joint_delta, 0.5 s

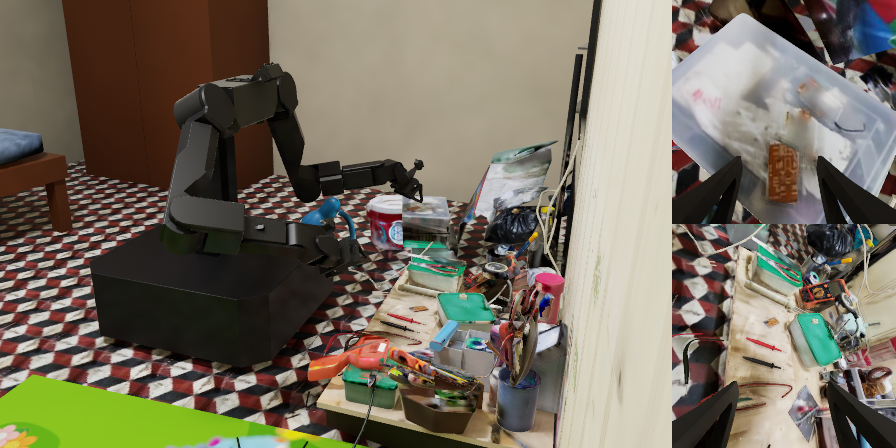R joints -29 51 54 -94 -2 29 -8, 524 -166 221, 40 77 -49, 82 -7 56, 69. L joints 9 -22 21 82 13 31 -59, 501 568 182, 39 52 -76, 80 -60 1, 56. Torso joints 315. Base. Camera 1013 -1578 878, -34 88 -34, 93 36 0

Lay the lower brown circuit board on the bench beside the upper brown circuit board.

R500500500500500500500501 L501509500467502498539501 B500500500
